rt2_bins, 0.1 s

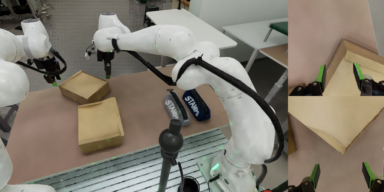R 623 61 143, 2 16 -99, 100 -5 1, 78. L 651 348 136, 4 3 -100, 95 -30 3, 51. Camera -216 87 741, 69 -21 -69, -29 -96 0

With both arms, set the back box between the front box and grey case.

0 128 127 127 128 129 127 16 134 133 126 127 130 144 101
